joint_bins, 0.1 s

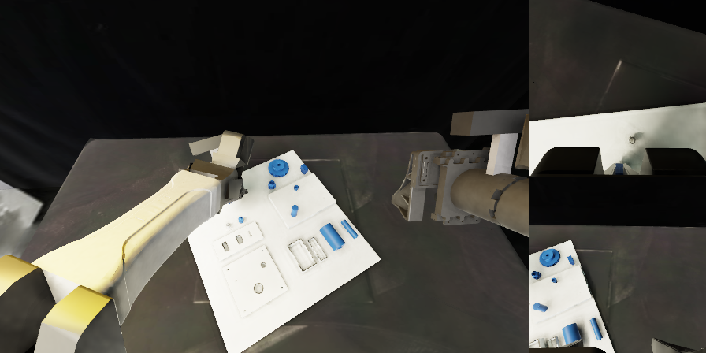R joints 0 72 70 -41 0 1, 336 -247 208, 73 0 -69, 0 -100 -1, 74. L joints -22 121 90 -28 -24 -34, 470 108 35, 59 19 -79, 31 -95 0, 7. Camera 173 26 553, 56 -3 -83, -7 -100 -1

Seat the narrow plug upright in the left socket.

128 128 128 128 128 128 255 127 126 133 113 125 124 0
